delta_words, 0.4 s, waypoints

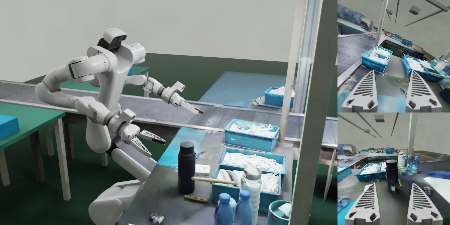R -54 647 1316, 84 37 -39, -44 4 -90, 119. L 172 643 1761, 83 36 -43, -31 -34 -89, 119. Base. Camera 824, 0 34 94, 100 0 0

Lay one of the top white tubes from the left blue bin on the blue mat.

R right 0 L right 0 B509496498
